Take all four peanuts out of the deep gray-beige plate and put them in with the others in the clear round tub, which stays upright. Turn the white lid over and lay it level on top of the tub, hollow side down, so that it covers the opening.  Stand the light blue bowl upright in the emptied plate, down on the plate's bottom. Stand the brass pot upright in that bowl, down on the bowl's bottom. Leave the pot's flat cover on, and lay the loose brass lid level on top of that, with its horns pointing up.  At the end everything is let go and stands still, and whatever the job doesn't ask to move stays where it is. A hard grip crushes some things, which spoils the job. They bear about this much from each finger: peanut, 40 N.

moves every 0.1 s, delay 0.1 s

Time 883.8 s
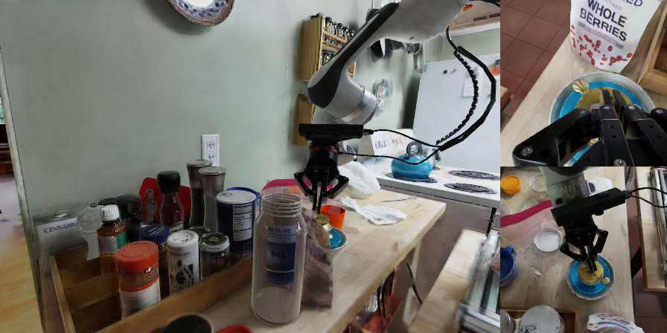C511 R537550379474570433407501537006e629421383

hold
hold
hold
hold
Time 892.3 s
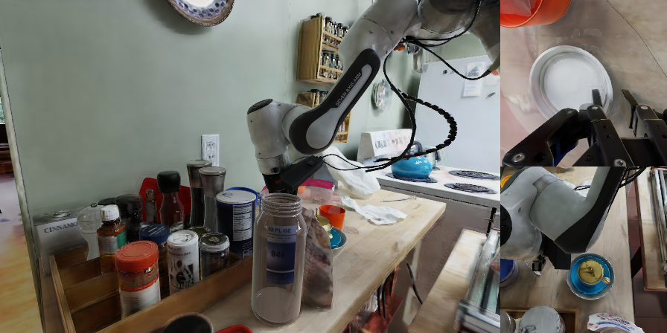C511 R529575424527594522430534437025e604438397

R503503498
R502501498
R502501498
R503501498
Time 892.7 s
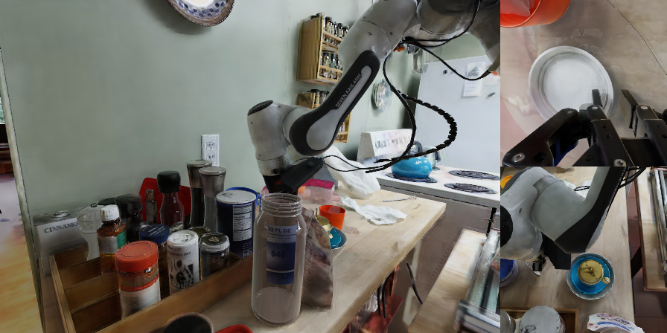C511 R529575424527594522430534437025e604439397

R503501498
R503501498
R503501498501500500475
R503501498500500500475
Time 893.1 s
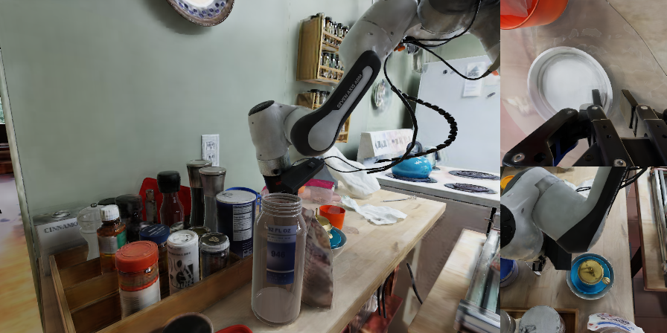C511 R529575424525594522429534438022e604438397

R503501499500500499478
R502499501500500499488
R501498502
R501499501
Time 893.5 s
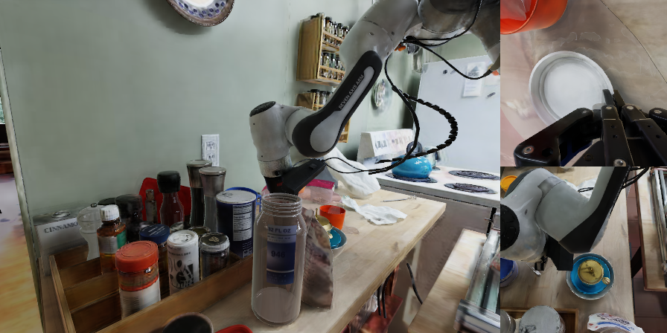C511 R529576423526594522429534438003e604438396

R501499501
hold
hold
hold
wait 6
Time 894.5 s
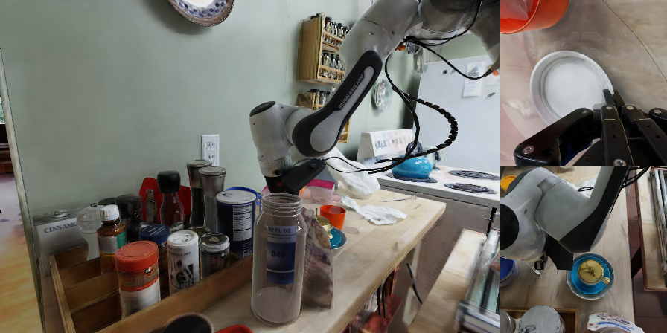C511 R530575423526594523429535438003e605438396

hold
R498493498
R496486496
R495471492
R493457487499500501497
R497440480497499504497
R502428475495498506497
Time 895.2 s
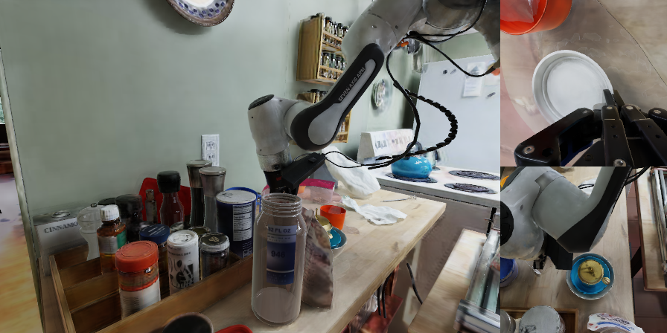C511 R528568421526594521428534439003e608434393

R517427470492497510497
R533431469490496513497
R544446473488496515497
R549459478488496517497
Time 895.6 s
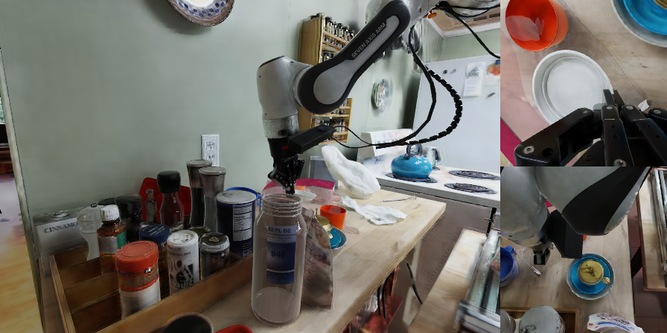C511 R531548411516598509427518434003e621424382

R543473486492497515497
R541481489491497517497
R539485490490498518497
R539487492487498520497
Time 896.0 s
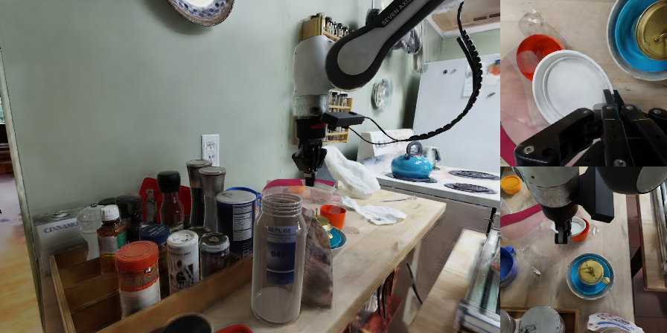C511 R542542404502600494427497432003e636417368

R539488496487498521497
R536490496487498522497
R534492496487499522497
R532495496487499522497
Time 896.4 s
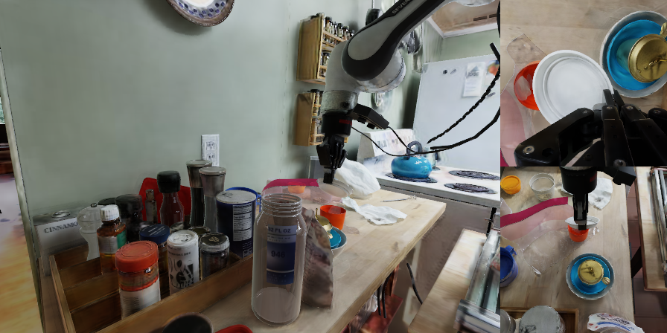C511 R552539402482595476431471434003e648416360

R531496496486499521497
R531497495485499520497
R529497494484499520497
R528497495483499520497
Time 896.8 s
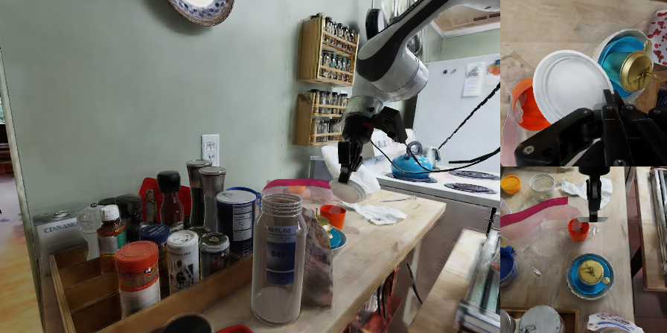C511 R561539401464584460440446441003e655416359

R527497495483499520497
R527498496483500520497
R527499497483500519497
R527503499483500519497
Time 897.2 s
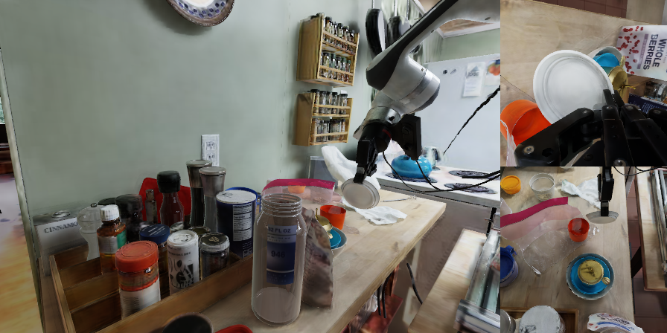C511 R570538398449566445454425453003e658416362

R527506501482500518497
R527512502482500518497
R527517503481500518497
R524525505483501516497
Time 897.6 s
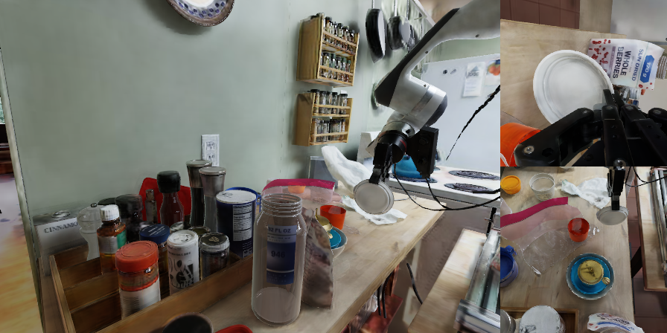C511 R578538395439543434471410468003e653416372

R521531508484501513497
R514539509489500509497
R509541509492499505497
R504539509495499503497
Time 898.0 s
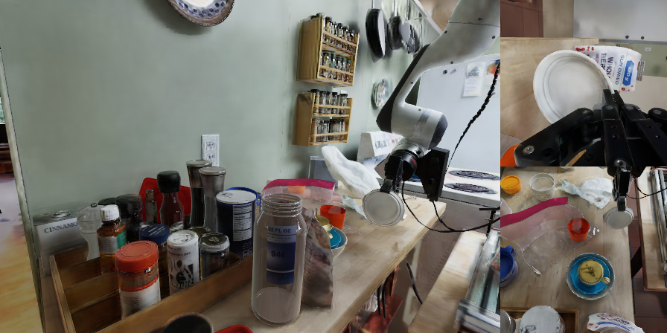C511 R583546394434527430482404480003e642420388

R502532508497499501497
R501526508
R500521506
R499517505
